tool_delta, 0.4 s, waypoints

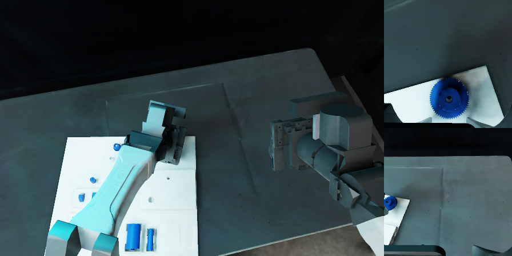R 215 576 242, -16 69 71, 98 1 21, 73. L -68 768 303, 13 87 47, 97 -1 -26, 52. Camera 794, 1 89 45, 100 -1 0

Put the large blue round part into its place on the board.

R500500500500500500500 L509496478500505500499
